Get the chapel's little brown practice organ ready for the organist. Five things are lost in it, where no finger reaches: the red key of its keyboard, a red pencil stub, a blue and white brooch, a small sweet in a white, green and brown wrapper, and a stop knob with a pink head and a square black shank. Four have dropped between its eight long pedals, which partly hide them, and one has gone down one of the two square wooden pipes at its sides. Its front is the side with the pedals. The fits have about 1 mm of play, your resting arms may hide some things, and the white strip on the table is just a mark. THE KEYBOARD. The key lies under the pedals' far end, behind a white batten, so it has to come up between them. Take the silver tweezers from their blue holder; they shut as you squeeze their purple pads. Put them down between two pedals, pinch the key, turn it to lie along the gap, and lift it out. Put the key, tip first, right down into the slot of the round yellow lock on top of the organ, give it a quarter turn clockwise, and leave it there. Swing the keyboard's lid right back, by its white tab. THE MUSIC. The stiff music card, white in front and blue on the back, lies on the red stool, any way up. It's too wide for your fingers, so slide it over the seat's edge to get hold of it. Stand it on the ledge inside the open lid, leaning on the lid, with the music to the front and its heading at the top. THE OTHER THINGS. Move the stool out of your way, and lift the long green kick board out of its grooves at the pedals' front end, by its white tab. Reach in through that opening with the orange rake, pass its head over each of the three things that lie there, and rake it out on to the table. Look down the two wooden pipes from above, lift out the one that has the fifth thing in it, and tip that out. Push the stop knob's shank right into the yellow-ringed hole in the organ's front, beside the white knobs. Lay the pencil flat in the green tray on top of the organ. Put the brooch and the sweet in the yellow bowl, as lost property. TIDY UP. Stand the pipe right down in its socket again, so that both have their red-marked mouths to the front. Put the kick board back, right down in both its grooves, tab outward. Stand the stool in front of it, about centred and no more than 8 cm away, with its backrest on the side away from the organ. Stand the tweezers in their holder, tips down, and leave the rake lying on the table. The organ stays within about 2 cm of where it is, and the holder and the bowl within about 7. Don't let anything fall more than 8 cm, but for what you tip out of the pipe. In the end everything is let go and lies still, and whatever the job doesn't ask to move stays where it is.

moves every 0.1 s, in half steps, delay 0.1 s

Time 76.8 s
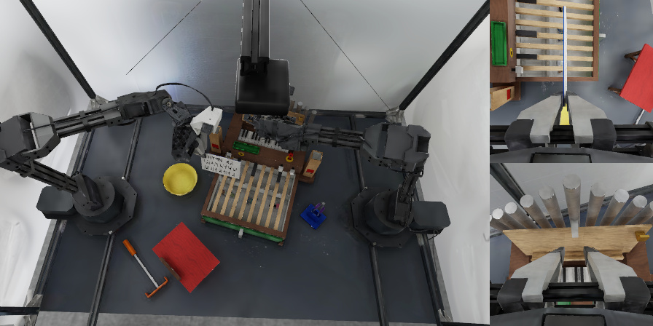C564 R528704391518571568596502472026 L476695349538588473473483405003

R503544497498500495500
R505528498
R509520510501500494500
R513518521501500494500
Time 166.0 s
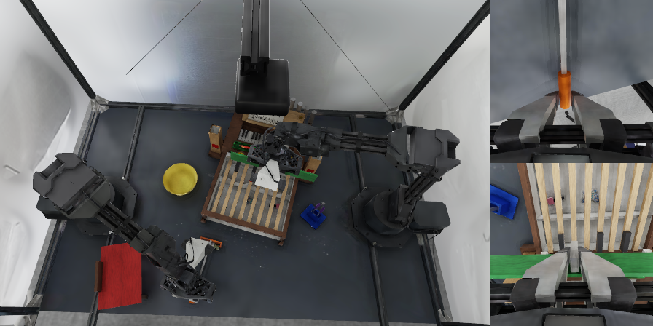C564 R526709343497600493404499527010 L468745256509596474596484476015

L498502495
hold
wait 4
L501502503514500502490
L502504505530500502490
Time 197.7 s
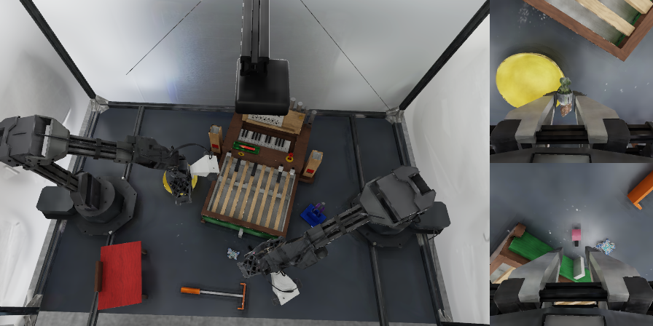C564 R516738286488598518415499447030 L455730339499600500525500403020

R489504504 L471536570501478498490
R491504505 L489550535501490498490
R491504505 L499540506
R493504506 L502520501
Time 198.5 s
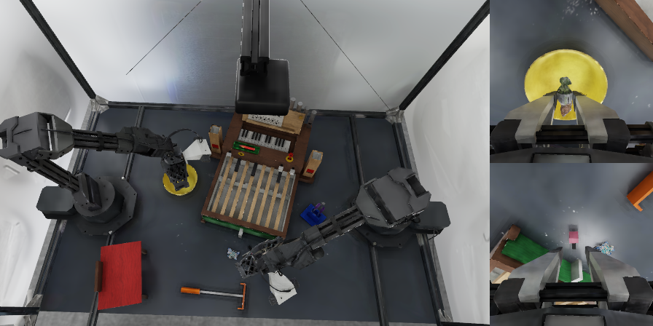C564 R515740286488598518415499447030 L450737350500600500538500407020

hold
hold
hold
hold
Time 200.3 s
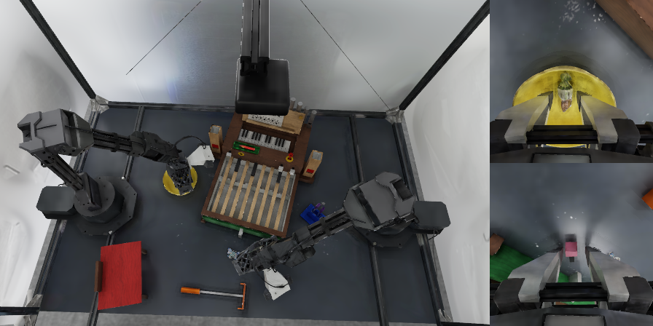C564 R513750289488598518415499447030 L452748351501600500537500407032

R504504502 L496500498
hold
L500476500
L498460499
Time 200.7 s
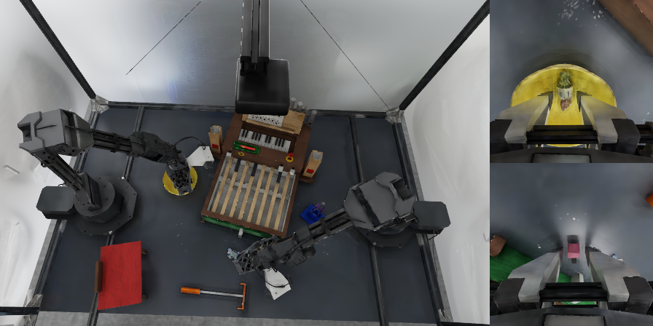C564 R513751290488598518415499447030 L451748350500600500537500407032

L500450500
L507458503
L513460506
L513464506
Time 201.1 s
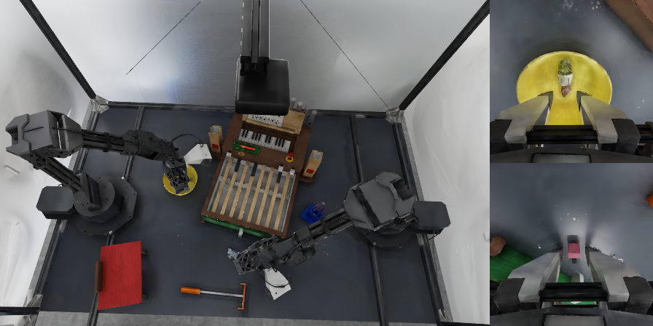C564 R513751290488598518415499447030 L449743350498600499537500407032

L515464506
L515468506
L515470505
L514470504
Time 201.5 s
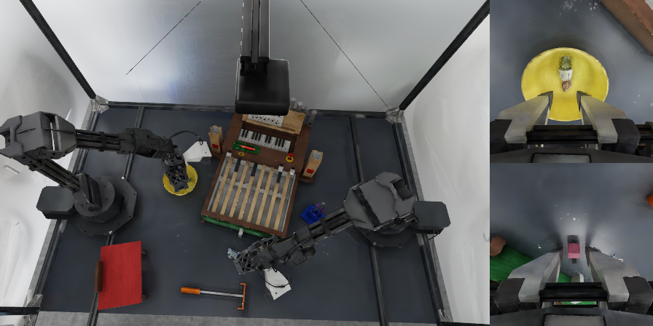C564 R513751290488598518415499447030 L449739350498600499537500407032

L513470506
L515472506
L515478506
L515484506
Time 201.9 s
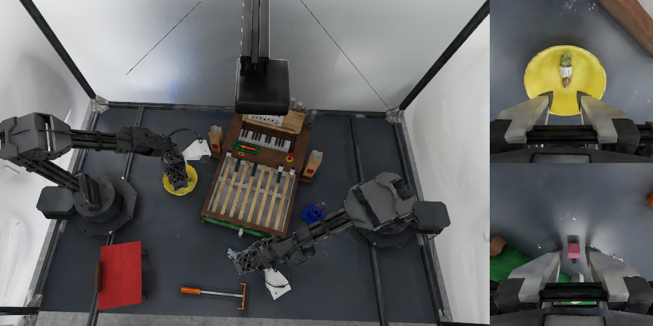C564 R513751290488598518415499447030 L449736350498600500537500407032

L513488506
L514488504
L513488506
L513488506
L512490503
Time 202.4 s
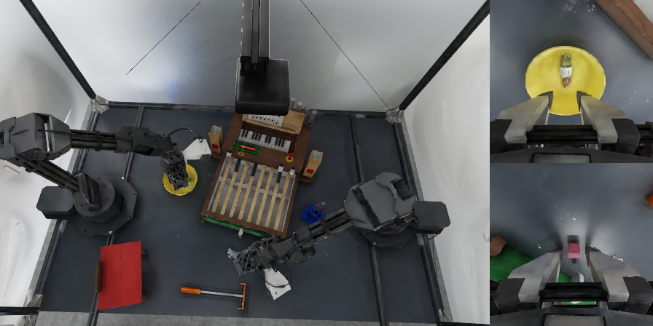C564 R513751290488598518415499447030 L450735350499600500537500407032

L507494503
L504496502
hold
hold
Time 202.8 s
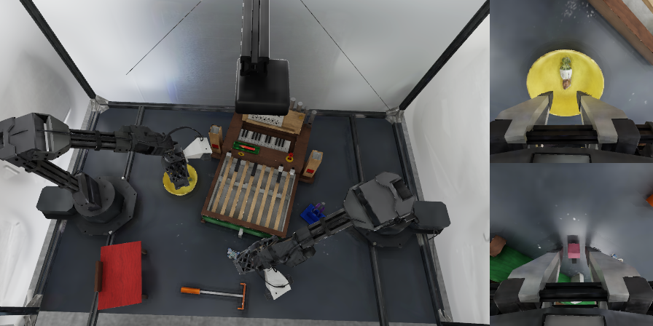C564 R513751290488598518415499447030 L451734350500600500537500407032

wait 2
R500498500500502500471
R500498500500502500471
R498498499500500500484
R500500500500500500488
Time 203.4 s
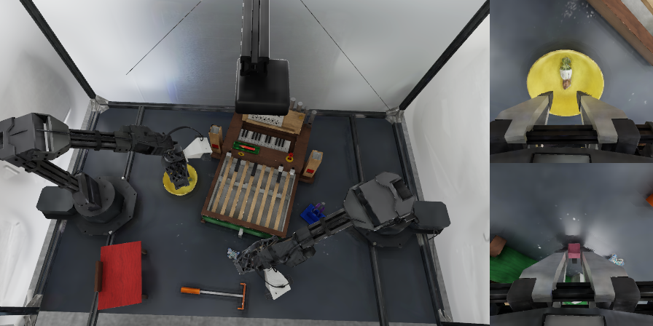C564 R513751290488598518415499448014 L451734350500600500537500407032

R500468500500500500488
R499438502500500500488
R495404511501506503490
R487382520500510504490
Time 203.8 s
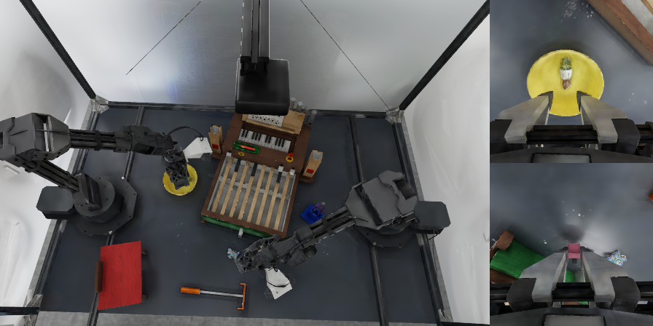C564 R515746290491598519414502448014 L451734350500600500537500407032

R486390557504528506490 L492498473500510500500
R481404592506544507490 L483496444500520500500
R471432616508554506490 L470496404499534502500
R460452627510556507490 L458496381498542504500
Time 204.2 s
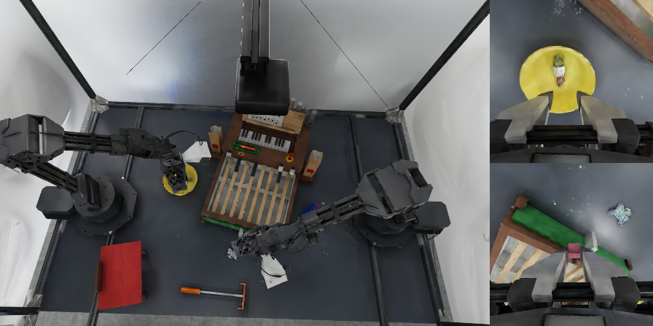C564 R513731301494597524406503465014 L450733345502600501530500404032

R451472627511556505490 L454498371498546504505
R445490626510556502490 L452498370500548504505
R443496626512556503490 L469500371500548504505
R443498626512556503490 L486502372500550504500
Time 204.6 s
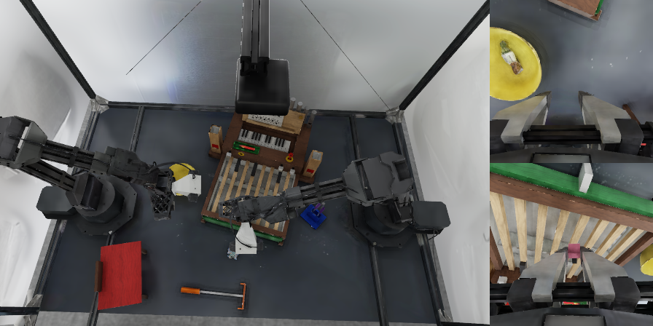C564 R505727324502595531400502501014 L445731323502600500502500400037

R457502619509542504490 L520508380500550504500
R468506613505530502490 L552506387501548503500
R483506598503516503490 L578508401501540503500
R495504585503506503490 L593510412502536501500
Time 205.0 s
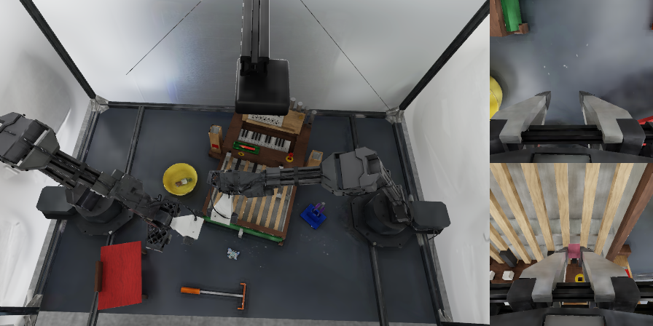C564 R499729345510593534403501526014 L450731302501600500472500404039

R504496571 L607512436502524501506
R507498560 L619512452502516501506
R506496536 L626512472502508501500
R503492514 L632512484
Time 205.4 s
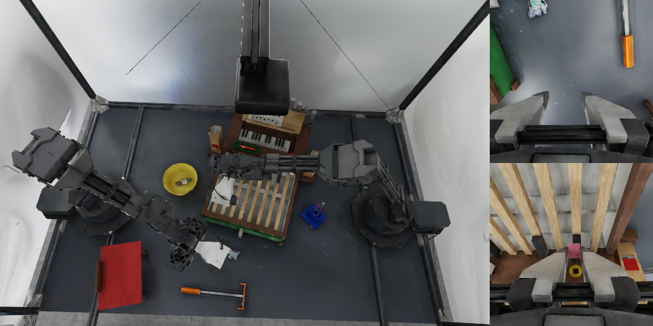C564 R500731358510593535404500528014 L469732290501600500458500409044

R500490500 L632514497
R497490497 L632516503
R497488497 L593532506
R497488497 L558548508
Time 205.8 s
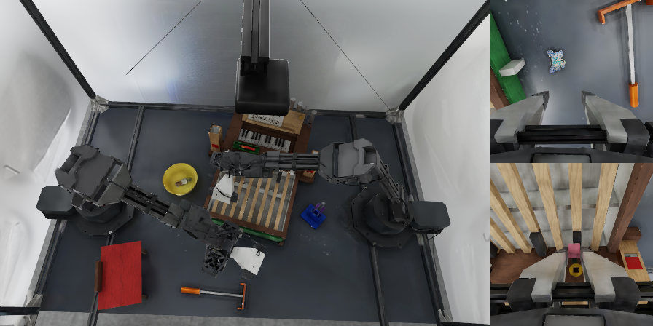C564 R500731359510593535404500528014 L491735288500600500458500409044

R496490498 L526534505
R497488497 L513514501
R497490497 L508500501
R499494497 L507500503
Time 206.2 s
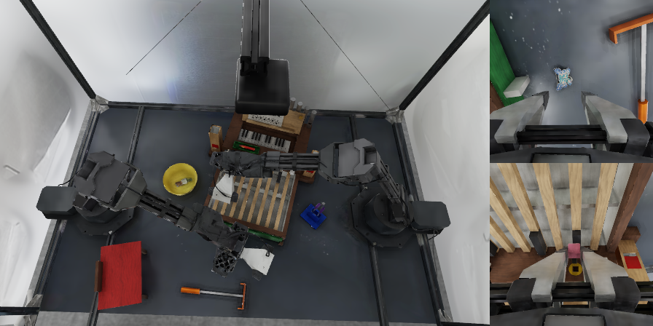C564 R500730359510593535404500528014 L495740288500600500458500409044

R499496497 L507500505
L505498502
L503498503
hold
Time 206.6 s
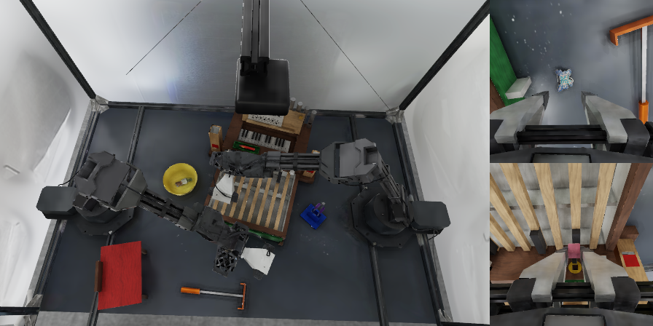C564 R500730359509593535404499527014 L496740289500600500458500409044

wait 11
R501502507 L499518502
R504498517 L499536502
R505500524 L498552504
R508500527 L494556504
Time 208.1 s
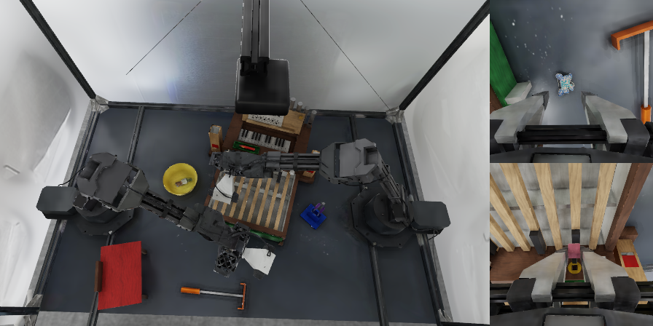C564 R500730359509593535404499526014 L497743288502600500458500409044

R507500525 L492542503
R508500521 L491532505
R508500521 L492528503
R508500521502502505490 L492520503
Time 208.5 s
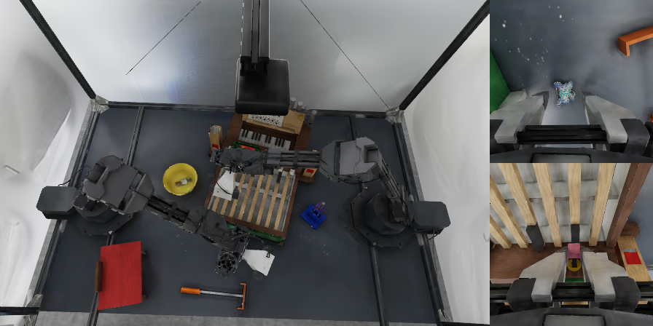C564 R500730362509593535404499527014 L497749288502600500458500409044

R506498520503502514490 L489516504
R507498523498502499490 L489510504
R508498526496502485490 L492508503
R508502526493504475490 L491508505
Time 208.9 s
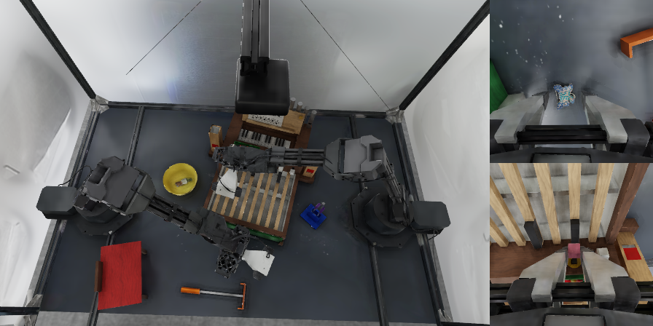C564 R501729363506593535403497526014 L497750288502600500458500409044

R508512527497504488490 L492508503
R509512534500504500490 L492508503
R509512539503504508490 L495504502
R512508538503506508490
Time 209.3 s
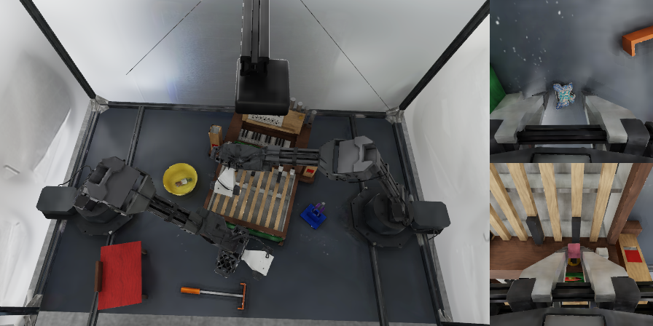C564 R501729363511594534403502524014 L496751289501600500458500409044

R513502536503508503490
R513502536502506501490
R513500536502506501490
R513502536503508499490
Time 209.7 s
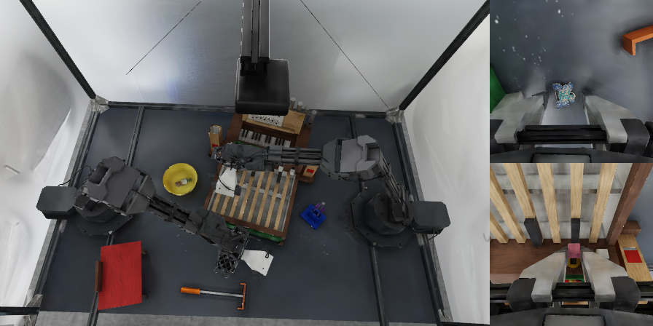C564 R501729364508594534403500524014 L496751289501600500458500409044

R513500536503508499490
R512502533503506499490
R508502532502506501490
R510502533
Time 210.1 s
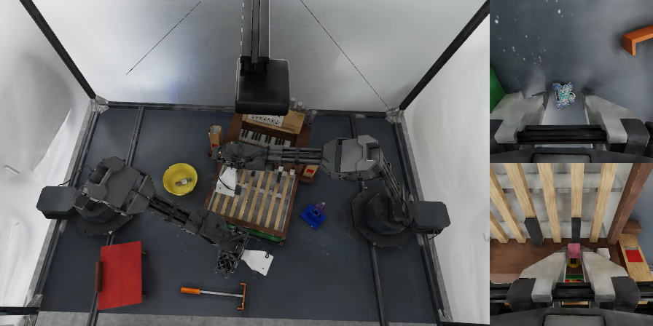C564 R501729364508594534403500524014 L496751289501600500458500409044

R511500531
R507502529
R507500525
R502500505
R500500504
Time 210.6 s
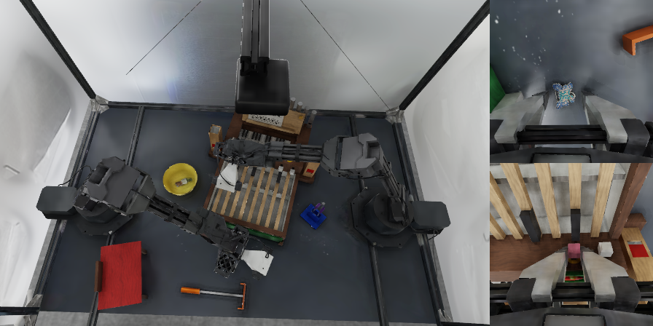C564 R502730367509594534404499527014 L496751289501600500458500409044

R501500507
R500500504
R500500504
R500500504
R500500504
R500500504
R502500505
R500500504
R501500503 L500500500500500500460
R501500498 L499502502499500502460
R503500499500500500514 L500500500500500500469
R503502499500500500514 L502502501500500500477
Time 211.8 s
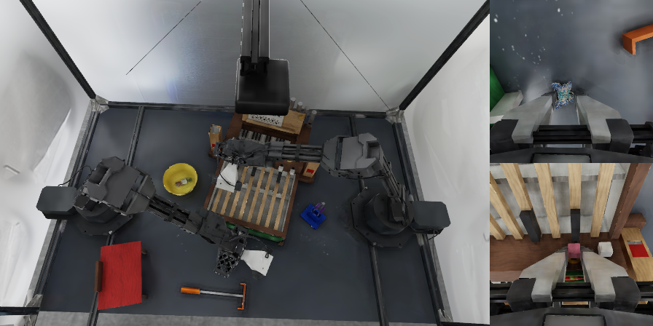C564 R502730367509594534404499527015 L496751289500600500458500409024

R503502499500500500511 L502500501500500500477
R504502495 L503500499498500499477
R504502495
R506500496
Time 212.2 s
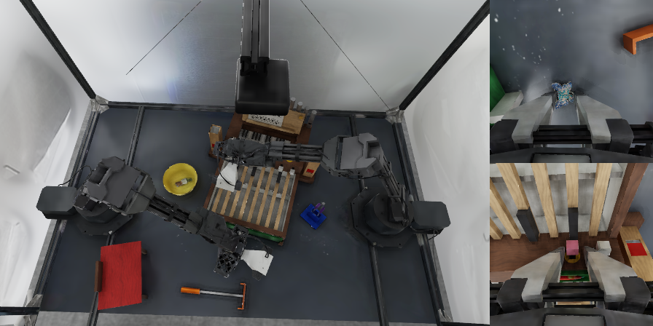C564 R502730368507594534404498526026 L496751289500600500458500409024

R504500495
R504500495
R504500495
R504500495
R504502495
R504502495
R504502495
R498486475
R491470455
R486450443
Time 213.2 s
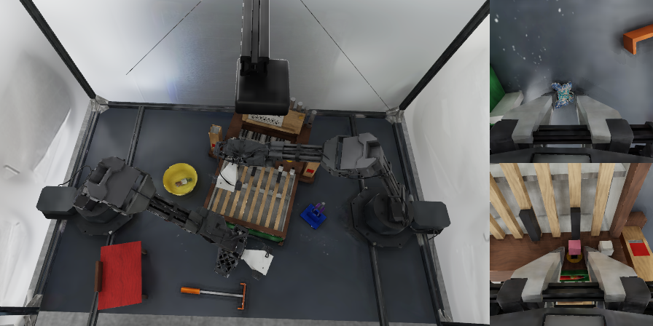C564 R503729367510594534404500528026 L496751289500600500458500409024

R474432430
R494436414499494506500 L500474500
R518448399498490505500 L500450500
R549452384497490503500 L486426507500496500490
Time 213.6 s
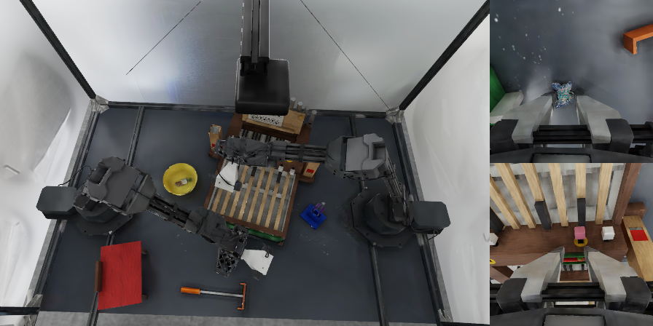C564 R505720363512593535405500531027 L495751289499600500458500409024

R568458375497490501500 L476406509500492496490
R579458371497490501500 L444412523498482495490
R582458368496490500500 L414426537500474496490
R585460371496490500500 L401440551499470497490
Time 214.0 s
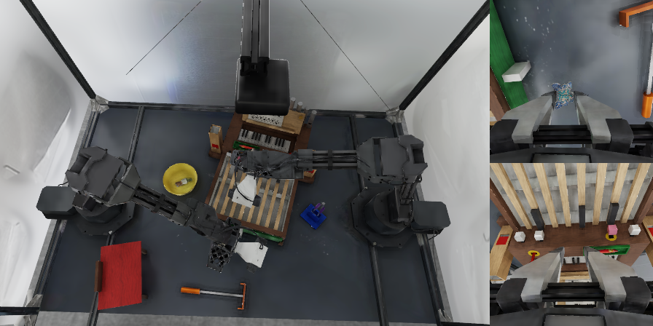C564 R518711349511593536405499531027 L488740293499600500464500407024

R588462375496490500500 L400446554499470497490
R576470387496490498500 L407458568499466497490
R566480400495490496500 L411468579499464497490
R536494428495492496500 L419478589499462497490
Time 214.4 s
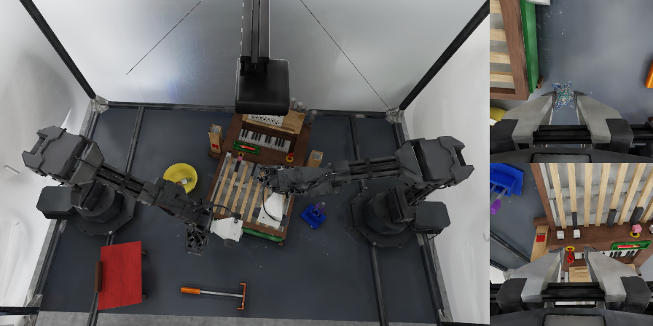C564 R533703334509593536405498530027 L471732304499600500483500402024

R515504450495492496500 L424486593501462498490
R501512463497494497500 L430492600500460500490
R498514464497492497500 L433496602500462500490
R496514463496492498500 L447500610500462500490
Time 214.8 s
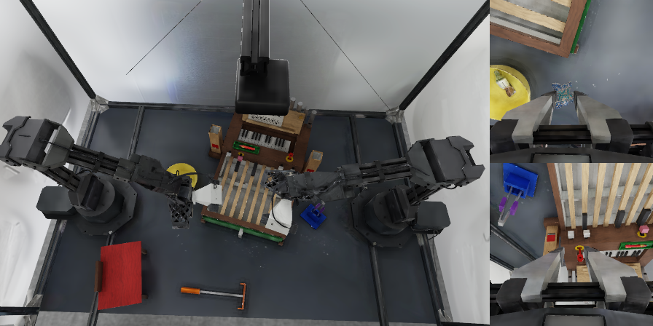C564 R537701330510593536405498531027 L458729321500600500506500400024

R498514464495492496500 L459504613500464500490
R497510472496492498500 L475508616500466500490
R498510484 L484510615500466500490
R497510492 L491528579499478502490
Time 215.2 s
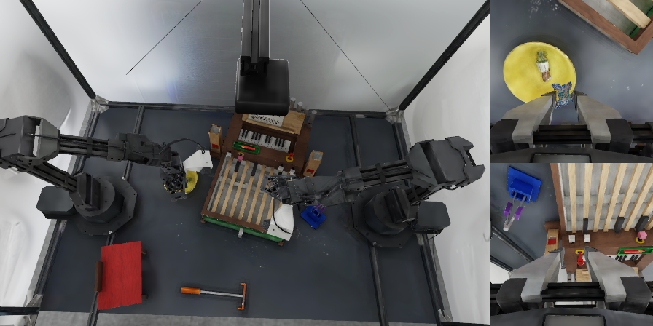C564 R537702327509593535404499528027 L452730342501600500529500404024

R499506497 L499546543499488502490
L505534513
L500520500
L499510497
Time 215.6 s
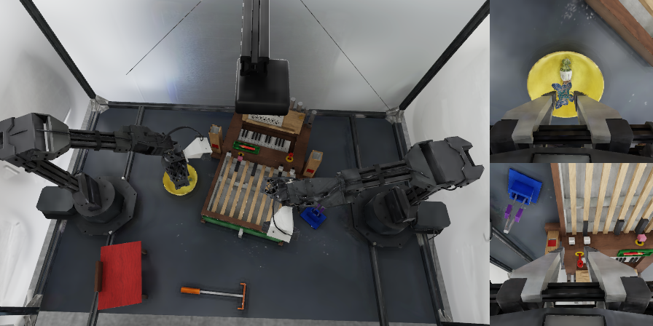C564 R537702326509593534404499527027 L451734351502600501536500407024

L498508495
L498506495
L497504497
L499502497
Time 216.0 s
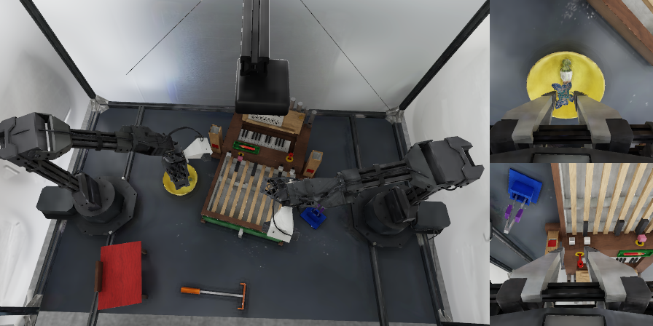C564 R537703326509593534404500527027 L451735351501600500536500407024

hold
hold
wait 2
L501518498
L501536498
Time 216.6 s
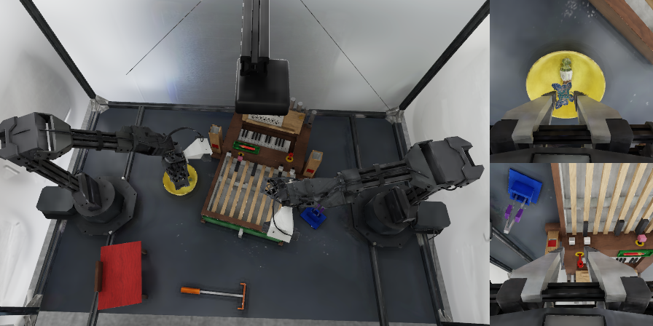C564 R537703326509593534404500527027 L451736351500600500536500407024

L501546498
L501548498
L501538498
L500532500
